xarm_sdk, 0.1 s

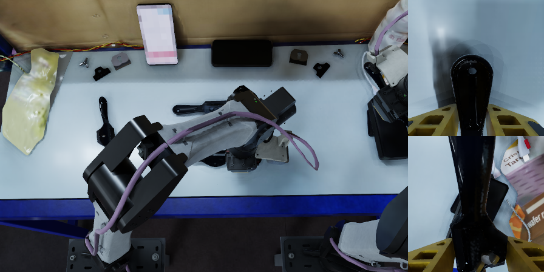R 290 -357 133, 18 -16 -97, 45 -87 22, 41. L 212 -42 16, -2 3 -100, -100 1 2, 22. Camera -17 8 838, 33 3 -94, -1 -100 -4
right.set_servo_cartesian([290.1, -357.4, 132.5, 167.1, -5.2, 28.5])
right.set_gripper_position(369)
left.set_servo_cartesian([212.2, -42.3, 15.5, 178.7, 1.6, -90.5])
left.set_gripper_position(195)

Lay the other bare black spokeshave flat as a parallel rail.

right.set_servo_cartesian([290.1, -357.5, 132.4, 167.1, -5.1, 28.4])
right.set_gripper_position(0)
left.set_servo_cartesian([214.0, -47.2, 15.0, 179.6, 0.7, -90.2])
left.set_gripper_position(0)
